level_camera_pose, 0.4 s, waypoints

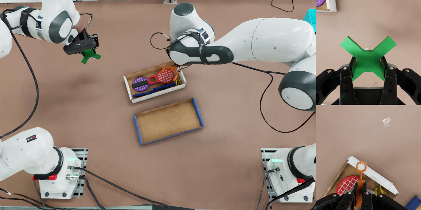R 56 934 538, -1 100 -2, 79 0 -62, 12. L -364 847 561, 0 100 -1, -94 -1 -33, 50. Camera 1036, -4 94 33, 100 4 0
R514733384499600498579500438012 L409712390500600499406499467050

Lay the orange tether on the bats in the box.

R500735380500600500537500407000 L409712390500600499406499467010
